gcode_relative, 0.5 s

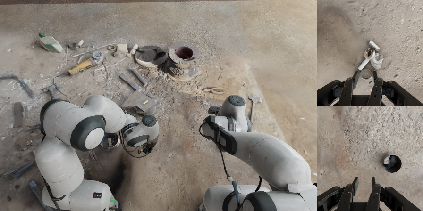R 333 -300 173, -3 3 -100, 0 -100 -3, 34. L 317 58 13, -3 3 -100, 86 -51 -4, 39. Camera -95 -26 1170, 53 4 -85, 4 -100 -2

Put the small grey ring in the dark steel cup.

T1 G91 G1 X0.0 Y0.0 Z0.0 A0.0 B0.0 C0.0 S34.6
T2 G91 G1 X-0.1 Y0.1 Z-3.6 A0.0 B0.0 C0.0 S39.6
